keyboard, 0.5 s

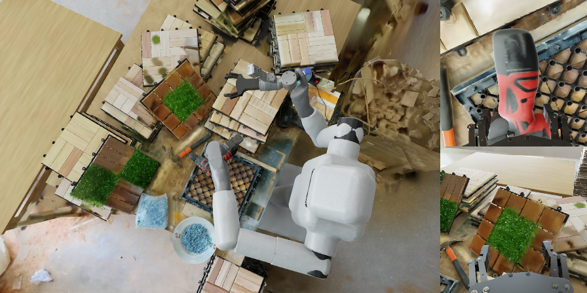R 28 1159 450, -97 26 3, 3 0 100, 72. L -1 1381 173, 7 100 5, 67 -1 -74, 72. Camera 1470, 0 99 16, 100 0 0

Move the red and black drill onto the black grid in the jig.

L> f14
